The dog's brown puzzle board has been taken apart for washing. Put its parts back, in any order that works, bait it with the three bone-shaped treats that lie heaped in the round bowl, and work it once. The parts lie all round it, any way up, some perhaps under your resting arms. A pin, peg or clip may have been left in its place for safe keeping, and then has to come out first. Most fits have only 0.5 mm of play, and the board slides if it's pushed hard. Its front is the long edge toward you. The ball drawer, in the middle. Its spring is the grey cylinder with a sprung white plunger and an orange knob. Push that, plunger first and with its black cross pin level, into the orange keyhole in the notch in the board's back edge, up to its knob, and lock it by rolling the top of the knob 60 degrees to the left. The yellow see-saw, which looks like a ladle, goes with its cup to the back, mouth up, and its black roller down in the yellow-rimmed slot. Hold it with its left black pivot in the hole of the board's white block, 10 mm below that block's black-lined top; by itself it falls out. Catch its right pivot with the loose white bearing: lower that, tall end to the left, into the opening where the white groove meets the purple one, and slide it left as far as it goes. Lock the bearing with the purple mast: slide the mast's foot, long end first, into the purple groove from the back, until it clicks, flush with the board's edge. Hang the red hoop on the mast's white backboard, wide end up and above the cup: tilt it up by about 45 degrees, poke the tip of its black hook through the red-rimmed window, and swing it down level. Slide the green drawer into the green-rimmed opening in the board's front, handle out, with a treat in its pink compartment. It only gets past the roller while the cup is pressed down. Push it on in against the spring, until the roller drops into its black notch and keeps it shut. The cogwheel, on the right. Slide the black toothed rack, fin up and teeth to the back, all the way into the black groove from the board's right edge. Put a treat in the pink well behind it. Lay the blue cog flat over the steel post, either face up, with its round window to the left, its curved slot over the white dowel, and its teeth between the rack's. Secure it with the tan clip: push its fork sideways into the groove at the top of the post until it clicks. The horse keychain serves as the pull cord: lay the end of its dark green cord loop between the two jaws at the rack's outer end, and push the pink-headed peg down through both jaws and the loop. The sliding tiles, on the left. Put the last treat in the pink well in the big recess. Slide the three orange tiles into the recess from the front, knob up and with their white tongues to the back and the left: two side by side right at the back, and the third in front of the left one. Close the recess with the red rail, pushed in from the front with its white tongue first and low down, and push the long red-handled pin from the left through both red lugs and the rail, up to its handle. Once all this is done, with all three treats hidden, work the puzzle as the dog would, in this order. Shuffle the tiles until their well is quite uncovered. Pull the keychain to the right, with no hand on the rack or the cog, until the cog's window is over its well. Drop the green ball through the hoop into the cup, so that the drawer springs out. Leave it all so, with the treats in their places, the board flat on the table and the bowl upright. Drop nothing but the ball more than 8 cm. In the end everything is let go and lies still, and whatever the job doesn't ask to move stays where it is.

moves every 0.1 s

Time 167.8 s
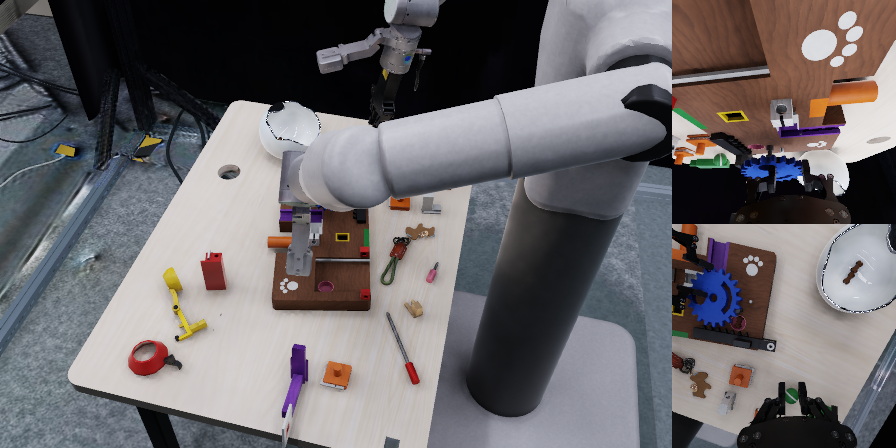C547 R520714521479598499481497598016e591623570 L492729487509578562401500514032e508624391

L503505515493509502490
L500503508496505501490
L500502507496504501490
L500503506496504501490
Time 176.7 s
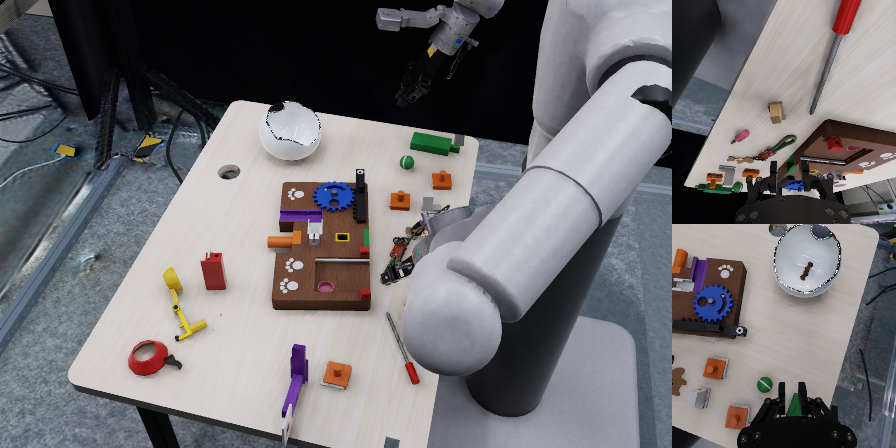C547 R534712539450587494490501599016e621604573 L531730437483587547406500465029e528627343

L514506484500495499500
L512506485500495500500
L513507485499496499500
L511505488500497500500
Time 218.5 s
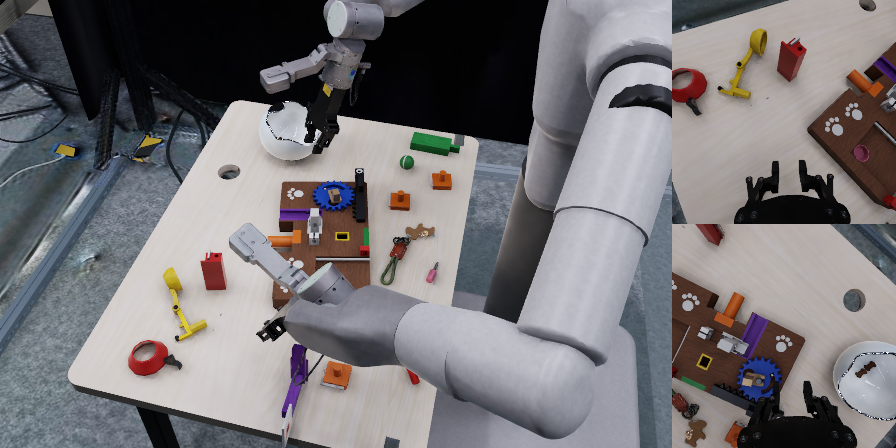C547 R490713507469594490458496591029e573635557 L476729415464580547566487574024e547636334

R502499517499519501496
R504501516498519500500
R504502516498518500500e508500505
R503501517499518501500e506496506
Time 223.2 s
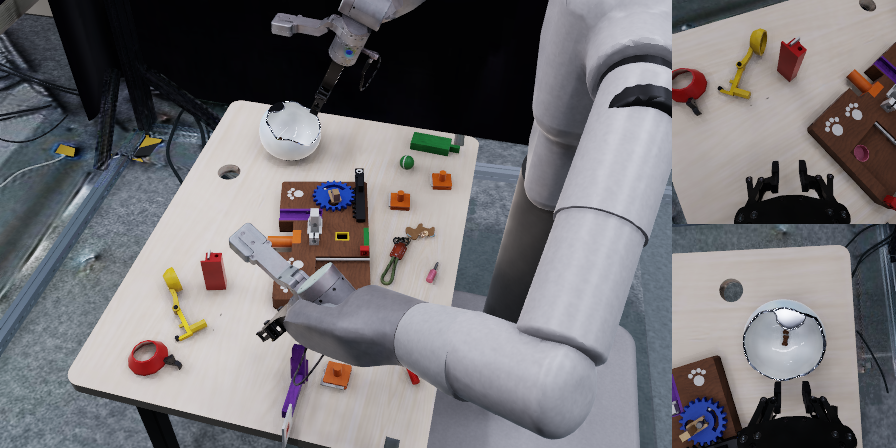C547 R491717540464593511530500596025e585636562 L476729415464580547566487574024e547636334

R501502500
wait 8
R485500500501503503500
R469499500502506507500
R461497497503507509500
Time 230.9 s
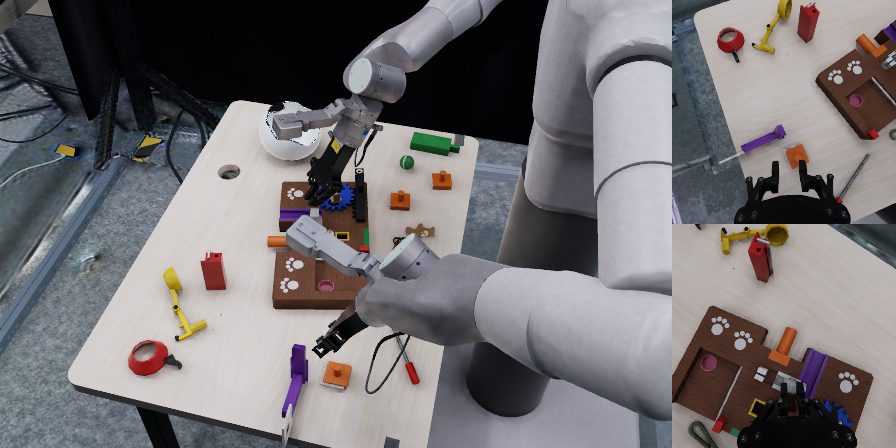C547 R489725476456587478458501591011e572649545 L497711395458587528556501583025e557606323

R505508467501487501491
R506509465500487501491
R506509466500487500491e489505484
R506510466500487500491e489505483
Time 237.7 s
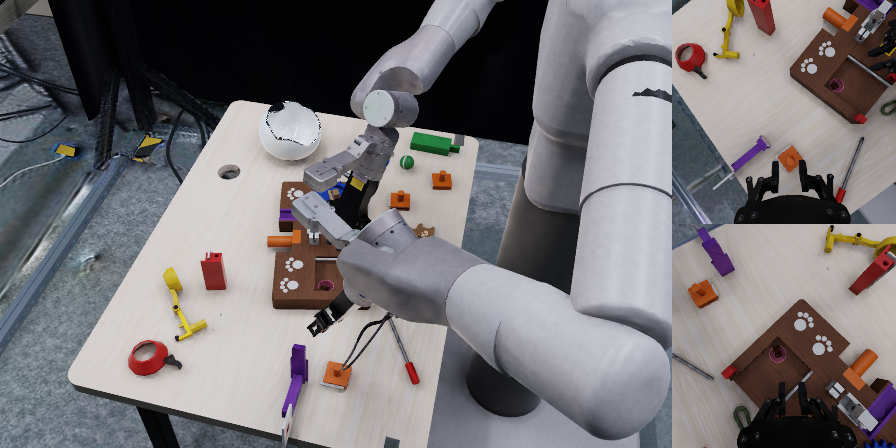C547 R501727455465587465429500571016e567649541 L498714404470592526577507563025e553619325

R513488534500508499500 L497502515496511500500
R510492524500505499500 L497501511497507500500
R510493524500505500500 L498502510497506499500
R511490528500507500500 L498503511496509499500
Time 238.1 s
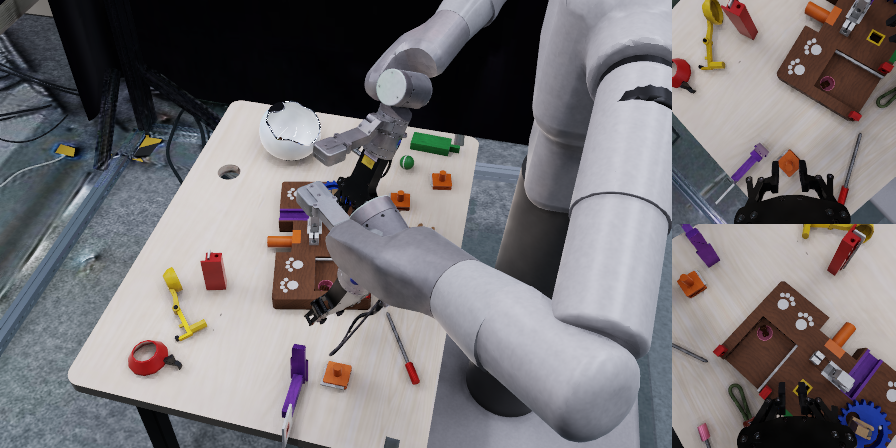C547 R505723465462587468435500576016e576649548 L498715408474593524584510553025e550625328

R513489535500508500500 L498503514496510499500
R510493524500505500500 L498502510498507500500
R510494524499506500500 L498503511498507500495
R511491528499507500500 L498504511496509499495
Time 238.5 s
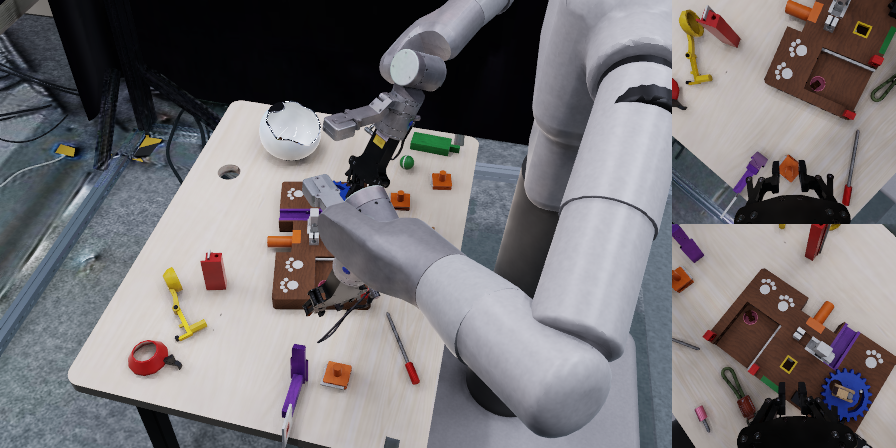C547 R510720475459587471442500582015e584646555 L498716412478595523590511541022e546629331

R513491536500508500500 L498504515495510499500
R509494525500506500500 L497502510497506500500
R510495525500506499500 L498503510498507499500
R511493529500507499500 L498505510496509499500e481499512
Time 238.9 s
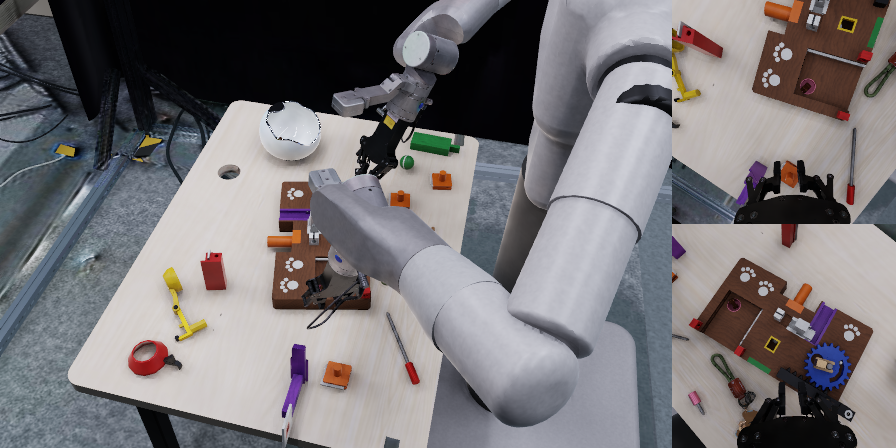C547 R514717486457587475450501587015e592642561 L498718416482596520595512530020e541632335

R512492537501508500500 L498505513495510499500e477499515
R509495525500506500500 L497503509497507500500
R510496526500506500500e522489509 L496503510497507500500
R512495530500507500500 L497506511496509499500
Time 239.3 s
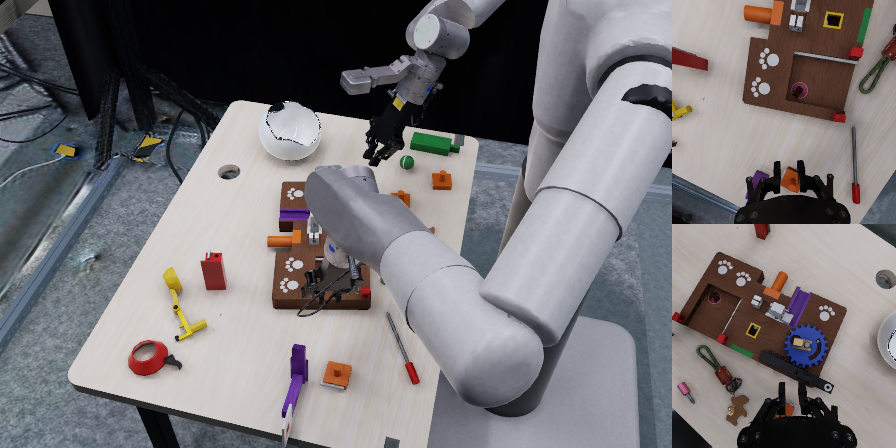C547 R518714497455587479458500591015e600636566 L497720420485597517598512518020e535632340

R515496537500508500500 L498506514495511499500
R511498525500505500500 L497504509497507500500
R511498526501506499500 L497504509497507500500
R512497530500507500500 L498506510496509499500e480493517
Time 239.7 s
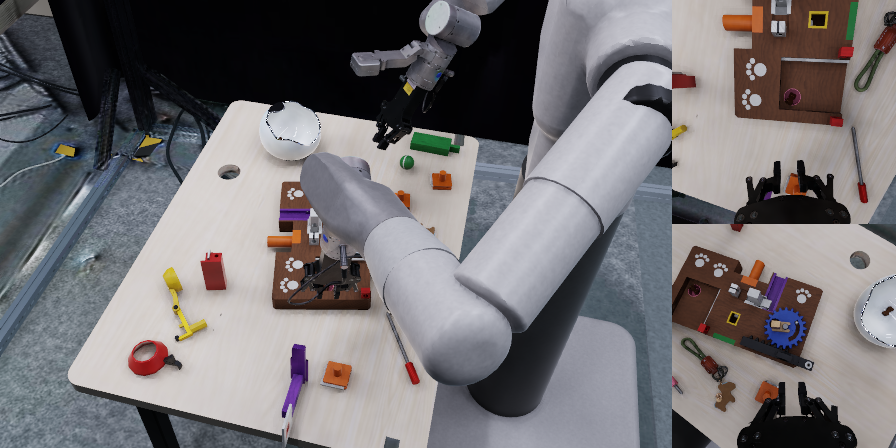C547 R523713508453587482466501594015e608629569 L497723424488598513599511506020e529632345

R513497538500508500500 L498507514495511499500e477492522
R510499527501506499500 L496504509496507500500
R510498526501506500500 L496504510497507500500
R512497529500507500500 L498507510496509500500
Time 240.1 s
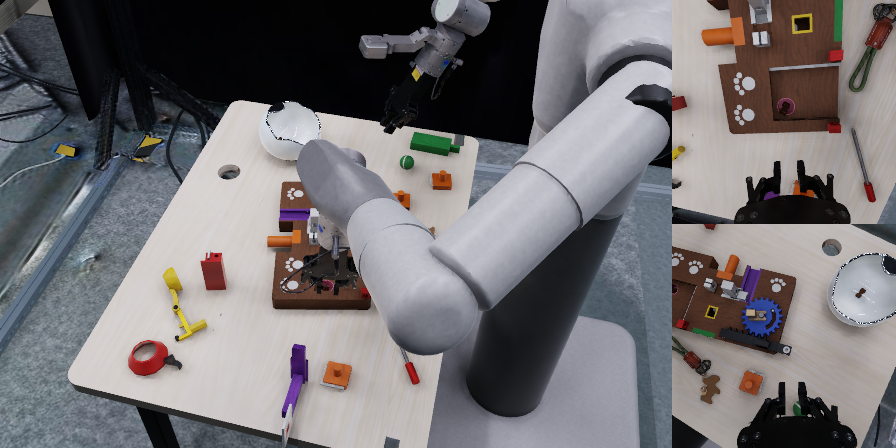C547 R527712519452587487475501597015e614620572 L497725428491599509599510493020e522630352

R515499538501508499500 L498508513495511500500
R510499526501506500500 L498505509497507500500
R510500526500506500500 L497505509497507500500
R512499530499507500500 L497508510495509499500e484492524
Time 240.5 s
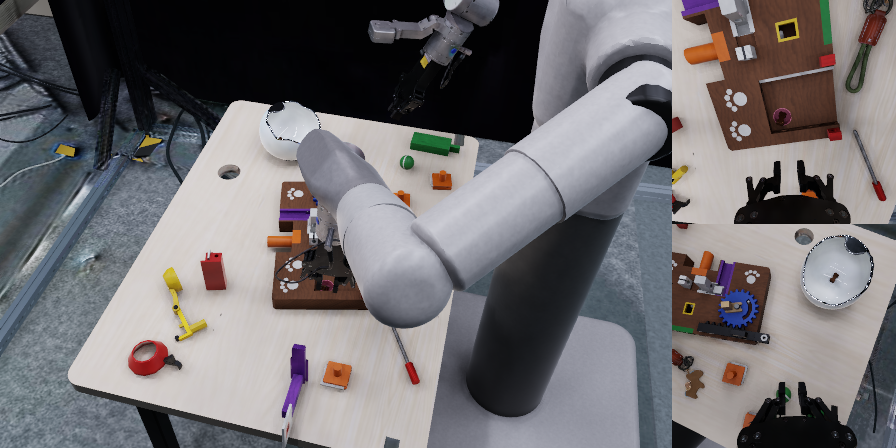C547 R530712528451586490482501598015e619613573 L497728431492600506598508483020e518629358

R514500536501508499500 L498508513495510499500e483491528
R511501527501506499500 L496505509497507500500
R506501513 L497507510496509500500
R502501505 L497510512495511499500
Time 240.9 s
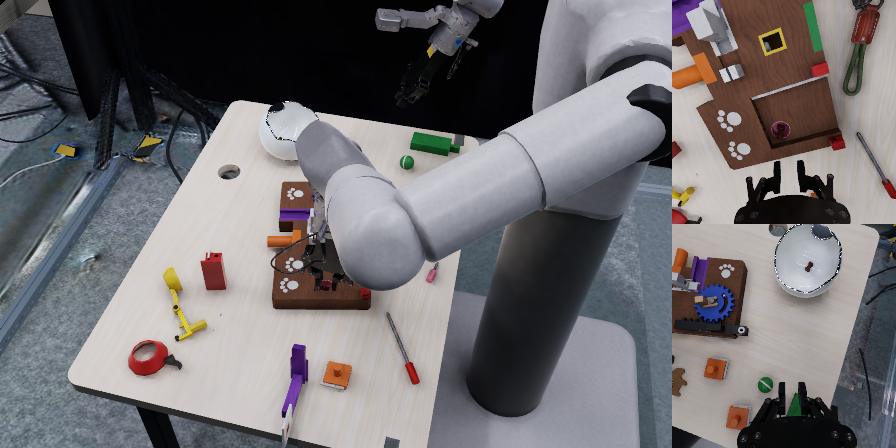C547 R534712538451587495490500599015e622606573 L497731435495600501595505470020e513627368

L498509514495511499500
L496505507497506500500
L497504506498504501500
L497505505497505500500
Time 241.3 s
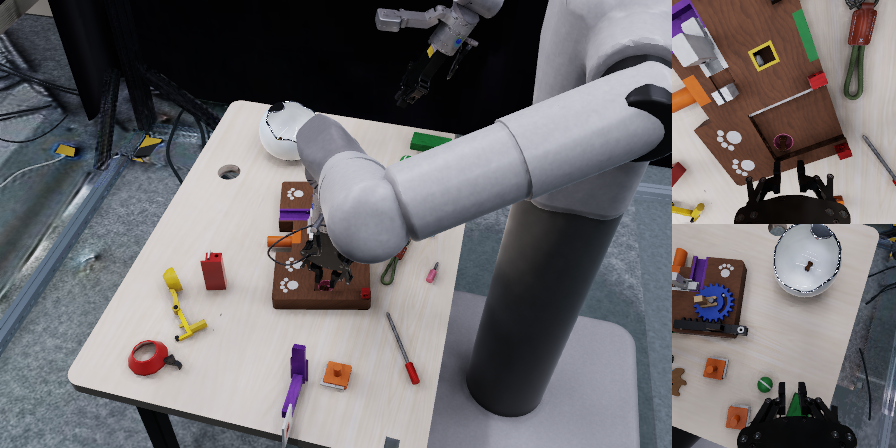C547 R534712538451587495490500600015e622606573 L497734439496600496591502459020e510626376

L499504507497506500500
L497503505498504500500
L498503505499503500500
L498503504498503500500
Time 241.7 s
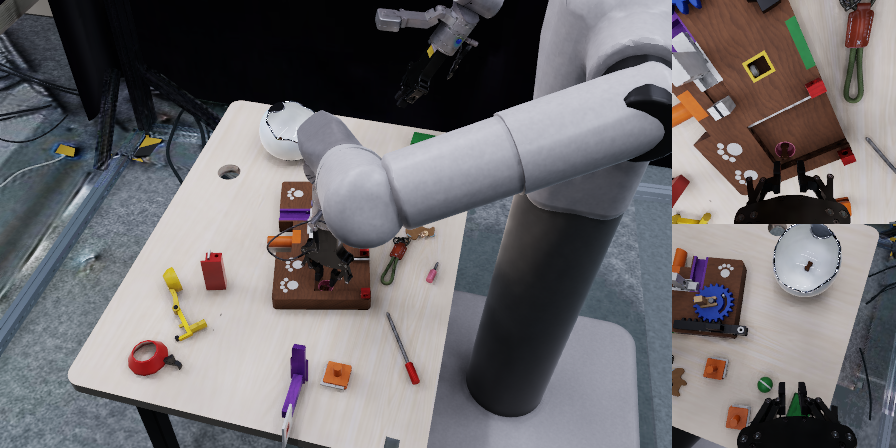C547 R534712538451587495490501600015e622606573 L497736441496600494589501455020e509626381

L499503504498504500500
L498503504498504500500
L498501503
L498500502
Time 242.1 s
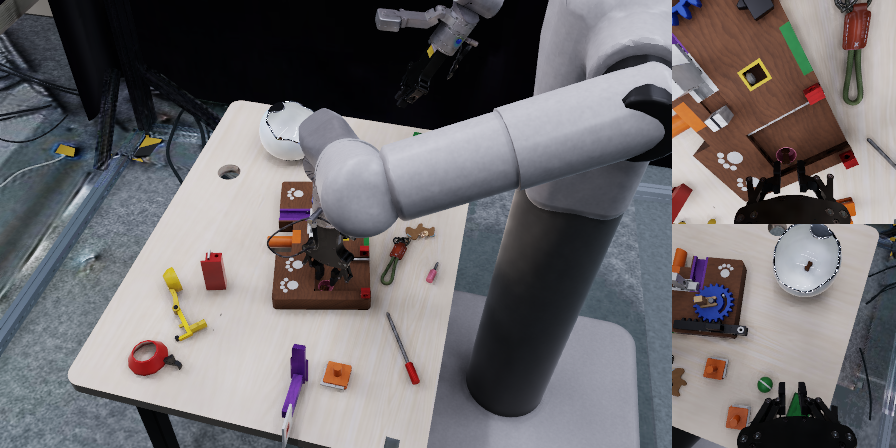C547 R534712538451587495490501600015e622606573 L497737443496600492587499451020e509626384

L498499500
L498500500
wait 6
L499501500
L499503500
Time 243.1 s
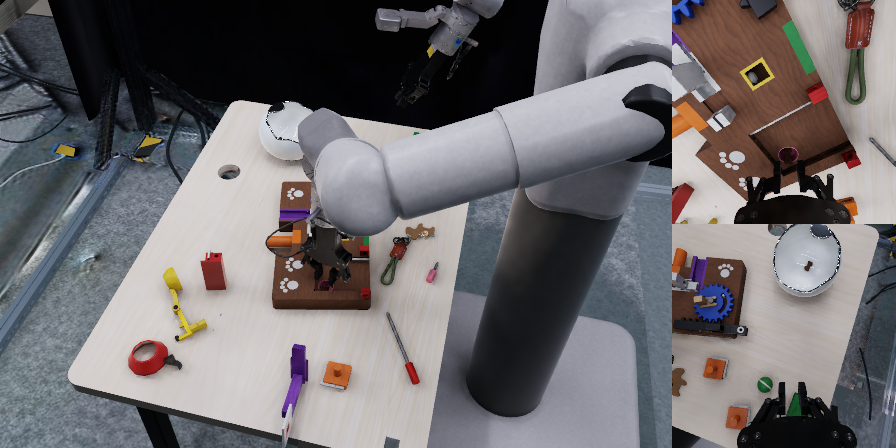C547 R534712538451587495490501600015e622606573 L496737443496600492587500450020e509626385

L500505500500500500495
L501506500500500500495
L500506500
L500506500
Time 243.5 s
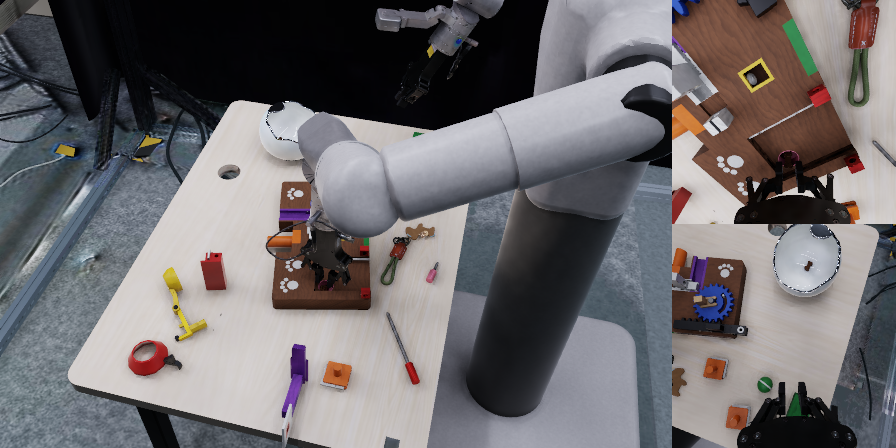C547 R534712538451587495490501600015e622606573 L496739443496600492587499450016e509628385

L500506500
L500506500
L500505500
L500505500
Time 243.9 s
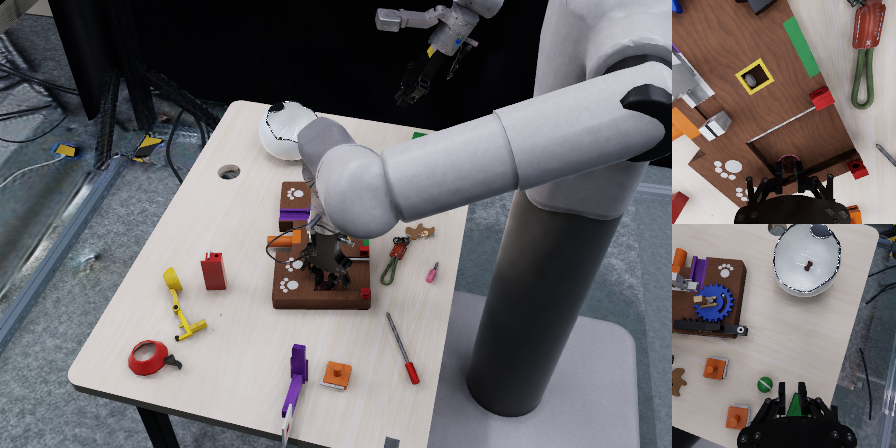C547 R534712538451587495490501600015e622606573 L496741443496600492587499450016e509629386

L500503500500500500495
L500502500500500500495
L500501500501500500493
L501501500501500500494
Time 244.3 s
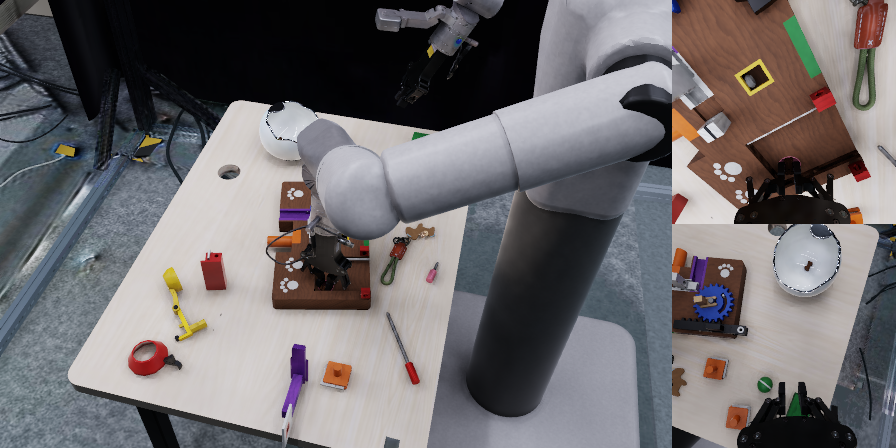C547 R534712538451587495490501600015e622606573 L496742443496600492587500450010e510629386

L501500500500500500495
L501500500500500500495
L500500500500500500495
L500500500500500500504
hold
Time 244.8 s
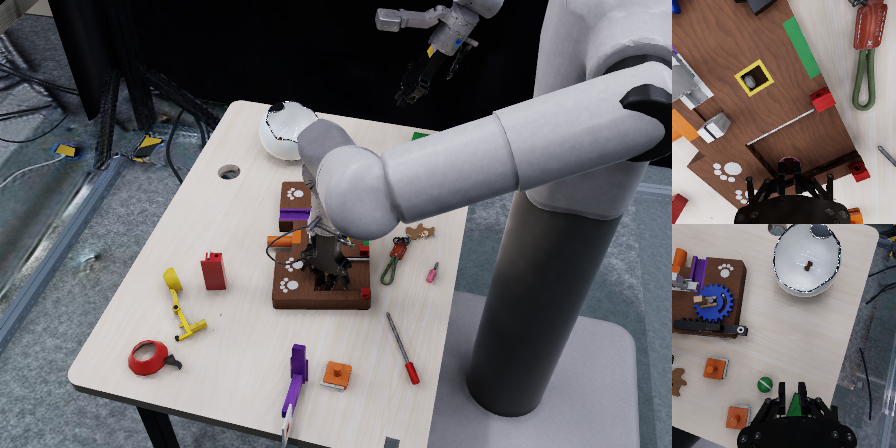C547 R534712538451587495490501600015e622606573 L496742443496600492587500450010e510629386

hold
hold
L500496500
L500491500
L500488500502499500500
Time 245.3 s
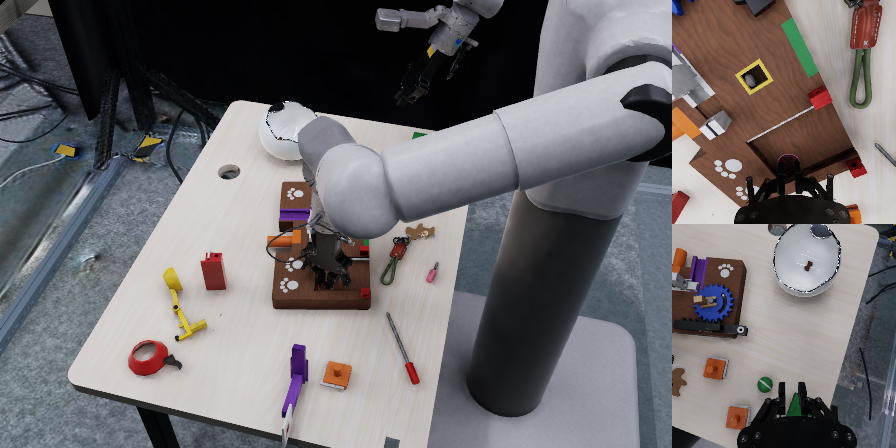C547 R534712538451587495490501600015e622606573 L496740443496600493587500450010e510629384

L500488500504498500500
L500492500509493498500
L500496500513490497500
L500499498515489496500
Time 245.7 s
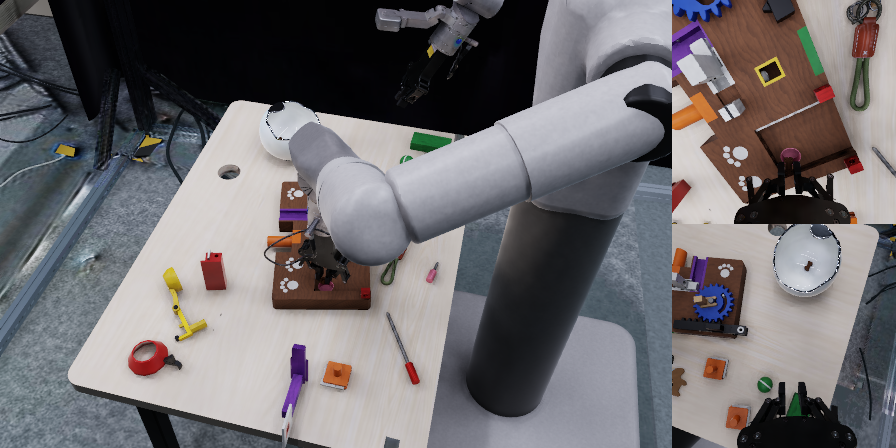C547 R534712538451587495490501600015e622606573 L496737443499600506591504459010e511629375

L502500499515489496500
L501500498515488496500
L502500499516488496500
L501500498515488496500
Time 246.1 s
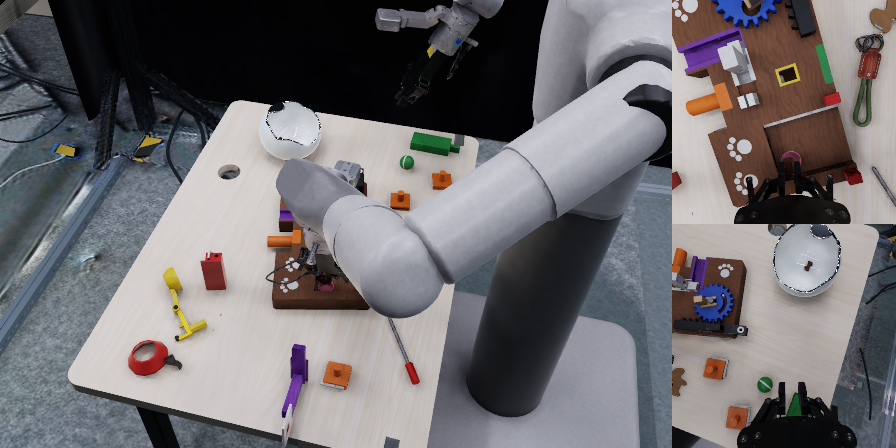C547 R534712538451587495490501600015e622606573 L496737443501596528597506475010e518632362

L502500497515489496500
L501500498515489496500
L501501497515488496500
L500501497515488496500
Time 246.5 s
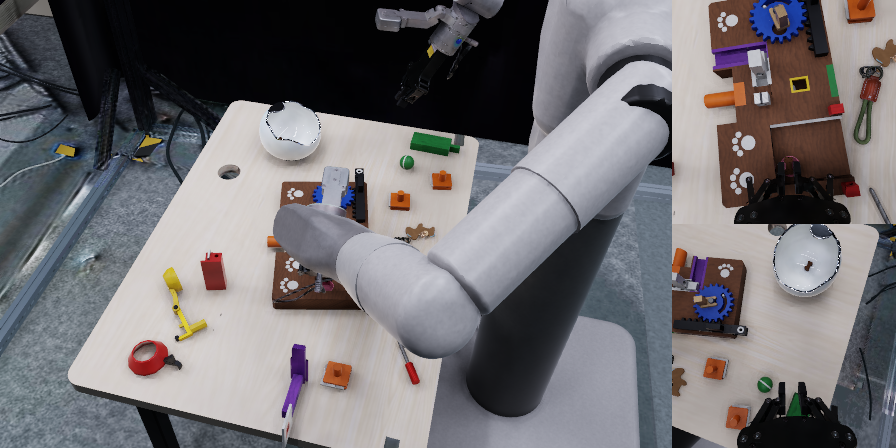C547 R534712538451587495490501600015e622606573 L496736444500587549599505491010e525635352

L500502496514489496500
L500502496514489497500
L500501496514488497500e520511485
L501502495508493497500e514508491
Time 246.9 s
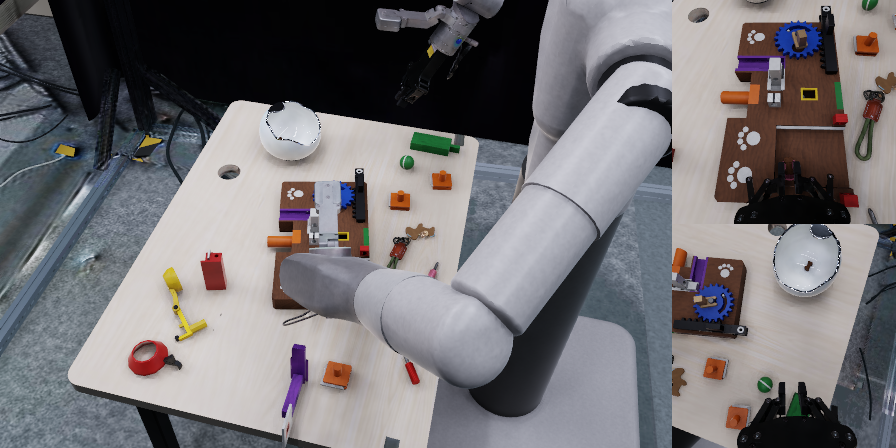C547 R534712538451587495490501600015e622606573 L496736443496576565600501506010e531637347

L500502497502497498500
hold
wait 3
L500502500
L500504500
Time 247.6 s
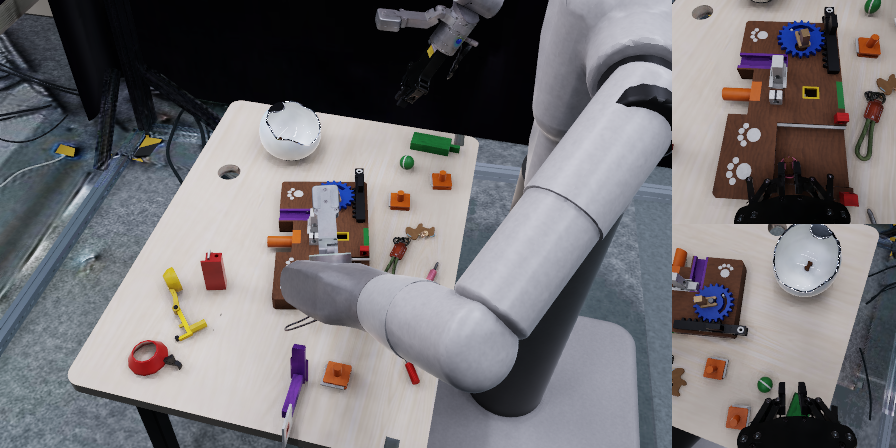C547 R534712538451587495490501600015e622606573 L496737443496576565600500507010e532638346

L500506500
L501507499
L501506499
L501505499
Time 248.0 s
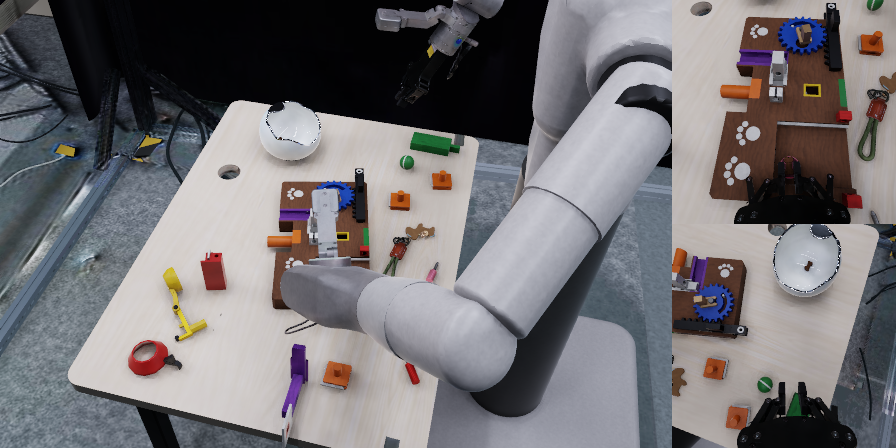C547 R534712538451587495490501600015e622606573 L496739443495576565600499508010e532639347

L501504500
L501505499
L501505499
L501505499
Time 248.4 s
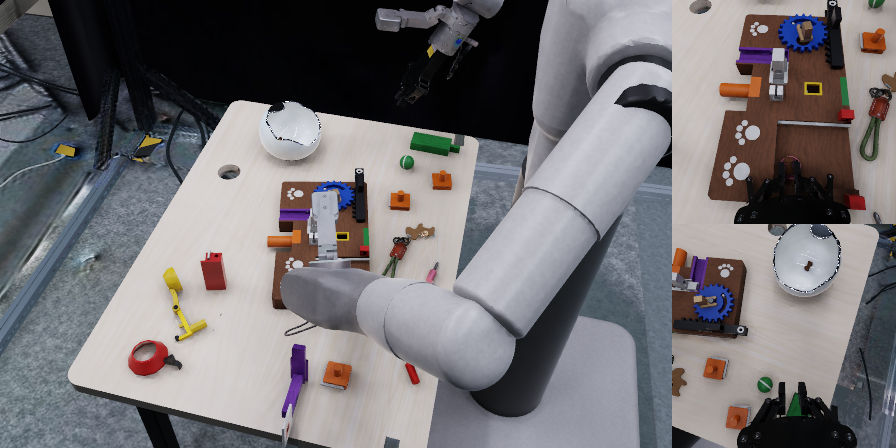C547 R534712538451587495490501600015e622606573 L496740443495576565600499508010e532640348

L501503499
L501503499
L502503498
L502503498
L502503498
L502503498
L502503498
L502502498
L502502498
L502502498
L502502498
L502503498
L502502498
L502502498
L503502498
L503502498
L503502498
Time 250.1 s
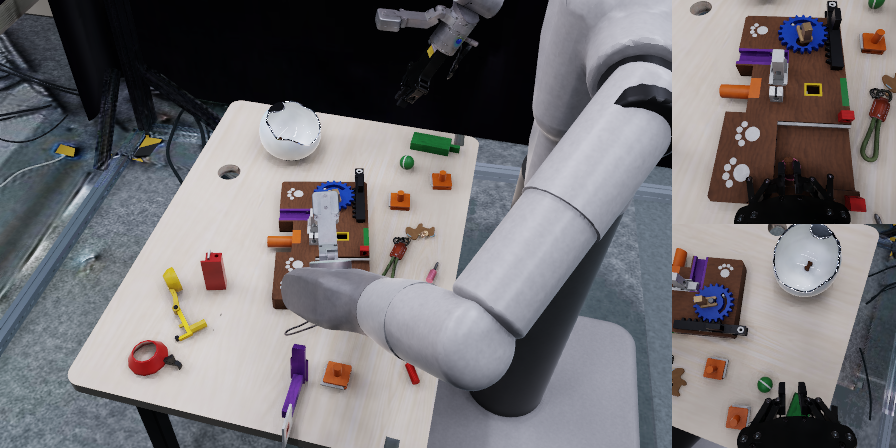C547 R534712538451587495490501600015e622606573 L496740443495575566600500508010e532640348

L503502498
L503502498
L502502498
L502502499
L502502499
L502502499
L502502499
L502502498
L501502499
L501502499
L501502499
L501502499
L501502499500500500514
L501502499500500500506
hold
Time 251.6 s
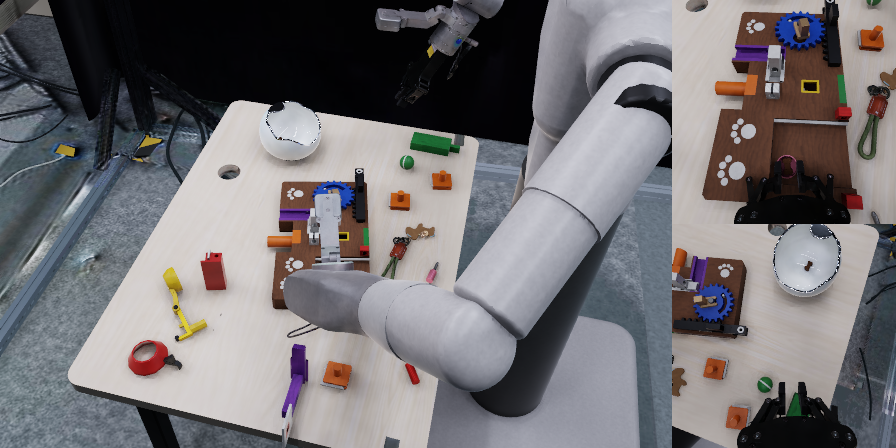C547 R534712538451587495490501600015e622606573 L497741442496576565600499507018e532640348

L498499501
L498498501
L498498501
L499499501
L499499501
L499498501
L498498501
L498498501
L498498501
L498498501
L498498501
L498499501
L499499500
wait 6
L499485501
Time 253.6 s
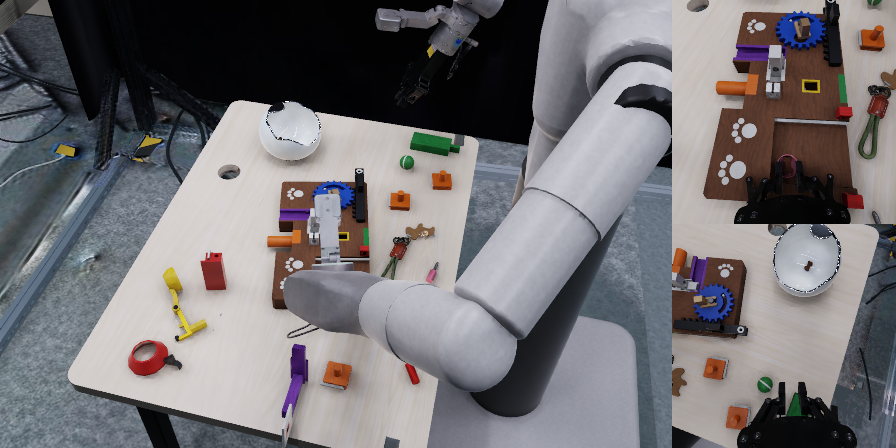C547 R534712538451587495490501600015e622606573 L497741442495576565600500508016e532640348

L499471500
L500470488496496500500
L502477474492492498500
L504484475493493498500
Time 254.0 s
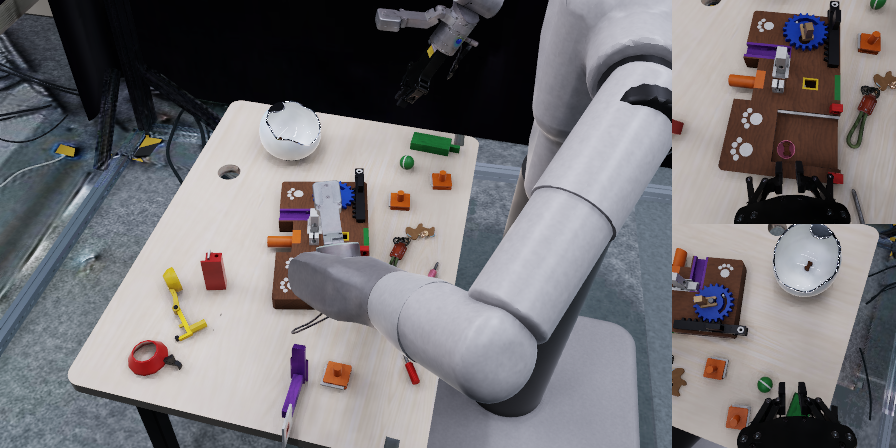C547 R534712538451587495490501600015e622606573 L497731436492580559599499515016e535633340

L502488473493493498509
L504491468492491497509
L503493472493492498506
L504495472492492497506
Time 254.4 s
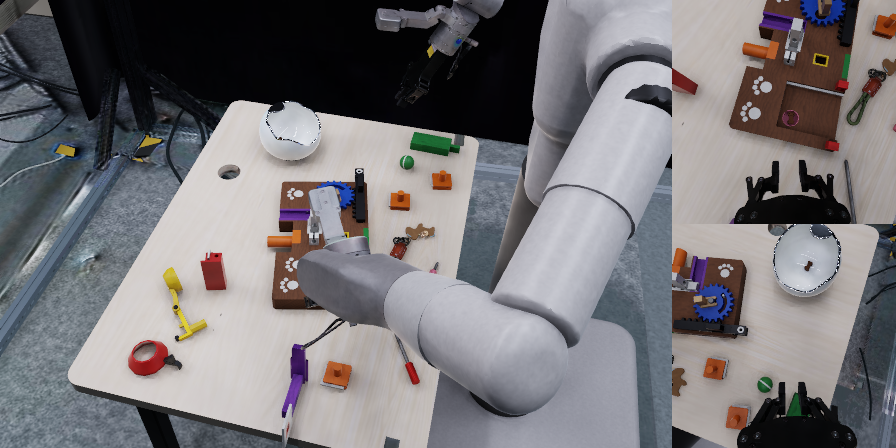C547 R534712538451587495490501600015e622606573 L499728424489587549596497526025e539627335

L505497467491490497505
L502498472493492498500e512494490
L504501472493493497500
L505504471492492497500
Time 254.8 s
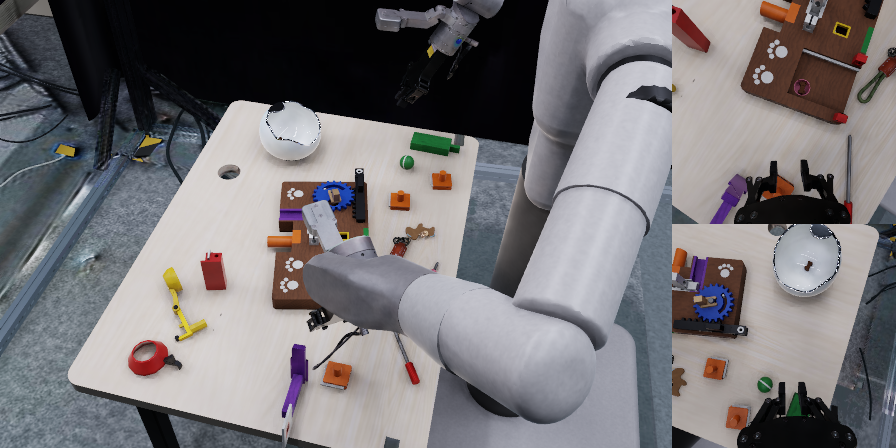C547 R534712538451587495490501600015e622606573 L500728412487592537592498538029e543624331

L505504472492492497500
L504502486496496498500
L502502488497497499500
L503504487496496499500
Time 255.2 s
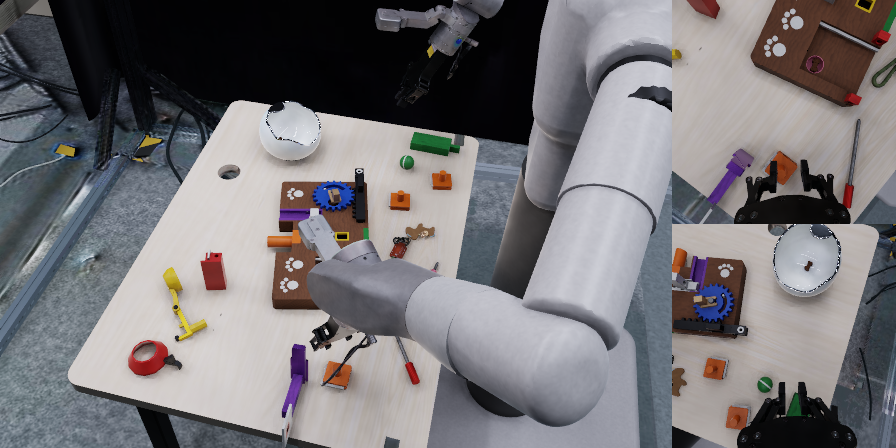C547 R534712538451587495490501600015e622606573 L501729404487595529589499545029e544623330

L503504486496496498500
L503503490497497498500
L501503491497497499500
L501503492498498499500
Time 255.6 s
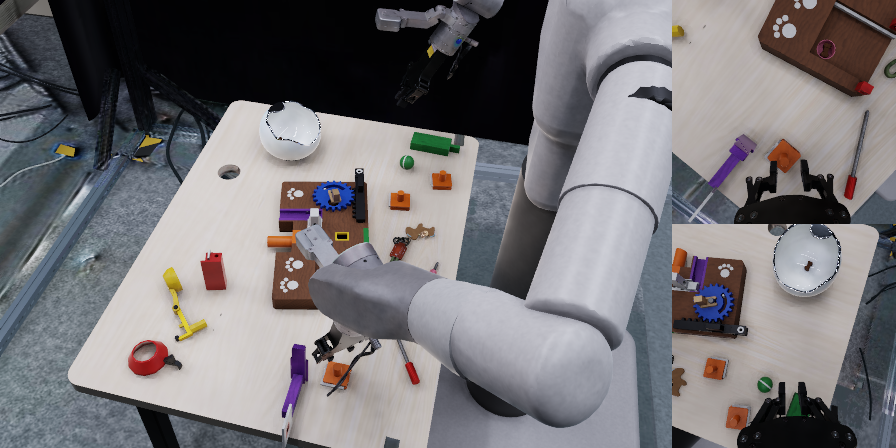C547 R534712538451587495490501600015e622606573 L501730401487596525588499548029e545623330

L501502493498498499500
L501502492
L501502493498498500500
L502502494
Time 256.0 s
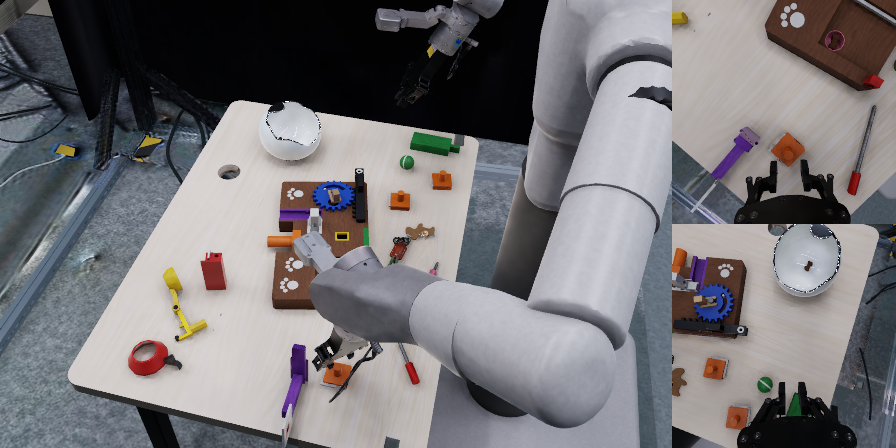C547 R534712538451587495490501600015e622606573 L501731398487597522586500551029e545622329

L502501497
hold
hold
hold
L500509502
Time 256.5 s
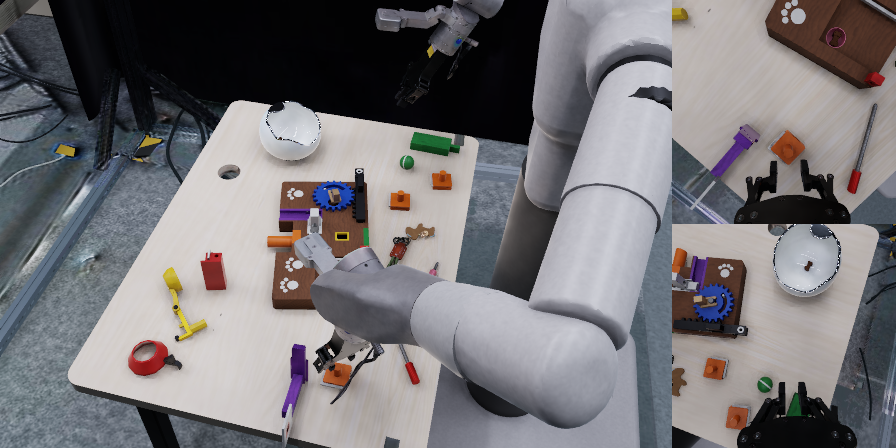C547 R534712538451587495490501600015e622606573 L502732397487597522586500551029e545622329

L499516503
L500519503
L499515502
L500509501
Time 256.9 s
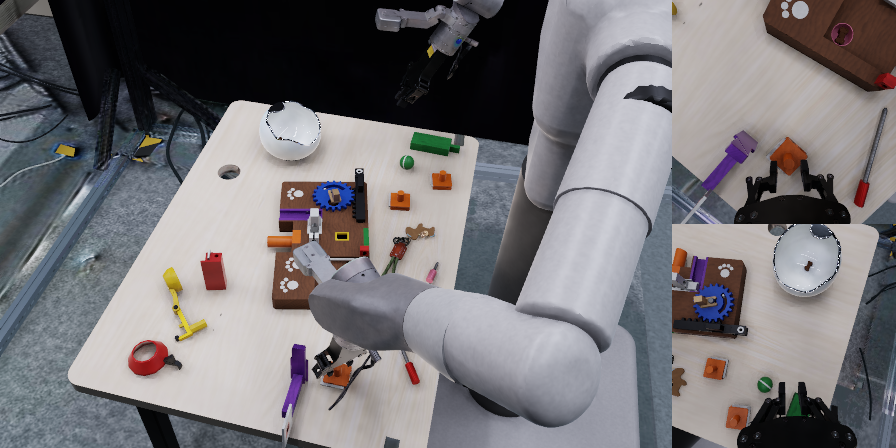C547 R534712538451587495490501600015e622606573 L501737398487597522586500551029e544626331

L500507501
L500508501
L500508501
L500507501
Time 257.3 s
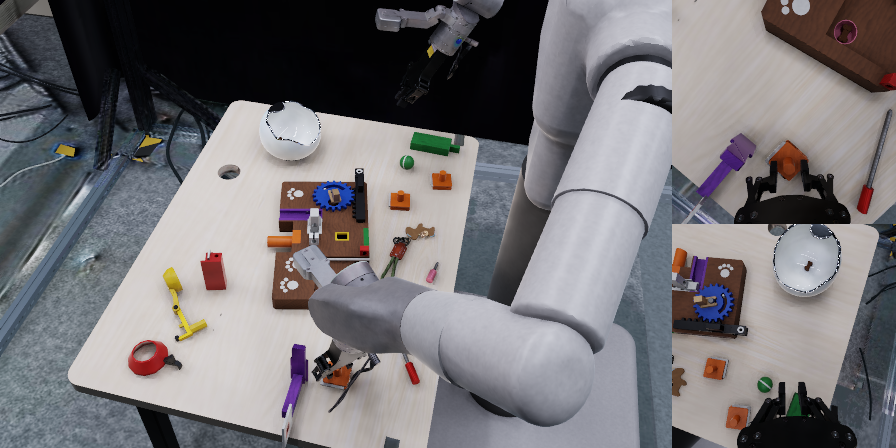C547 R534712538451587495490501600015e622606573 L501740399487597522586500551029e543627332

L499506501
L500507501
L500507501
L500505501500500499472
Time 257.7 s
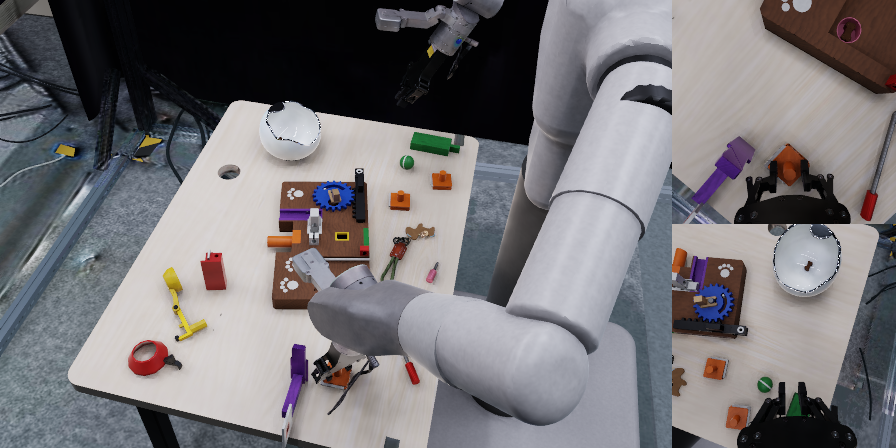C547 R534712538451587495490501600015e622606573 L501742399487597522586500551024e542629333

L500502500500500499472
L500500500500500500482
L500500500500500500488
L500500500500500500488
L500500500500500500488
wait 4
L501488503
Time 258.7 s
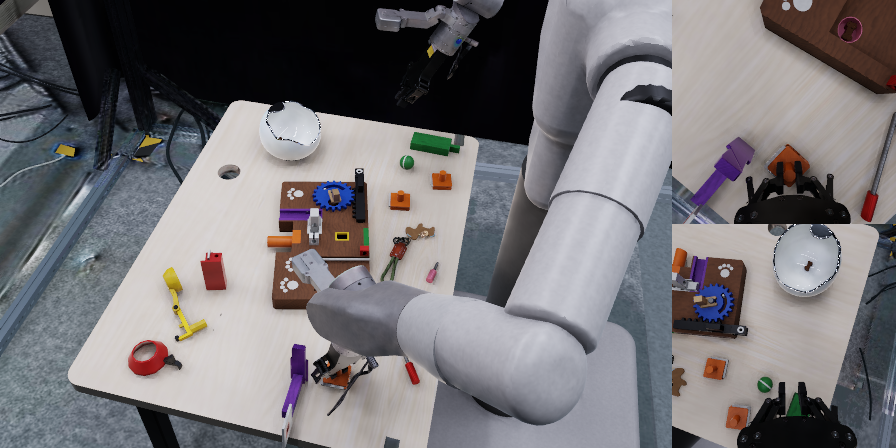C547 R534712538451587495490501600015e622606573 L501742399488597522586499551013e542629333

L502475505
L505475518500498501490
L509483529500496501490
L516488537501497500490
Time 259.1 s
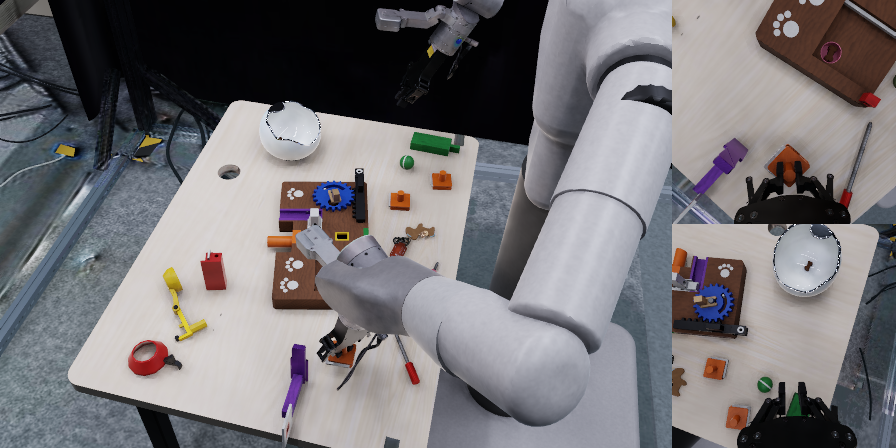C547 R534712538451587495490501600015e622606573 L503735404486597520584501554013e542628333

L511493525
L511495525501498500490
L512495528500496500490
L517494538502496499490
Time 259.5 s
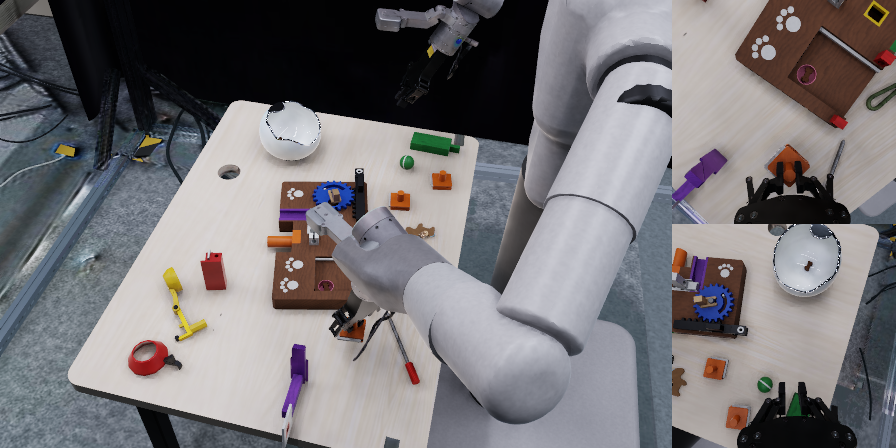C547 R534712538451587495490501600015e622606573 L507732414485597520581501558013e541633336

L511496526
L512495525501498500490
L513494529500496500490
L518492539501497499490
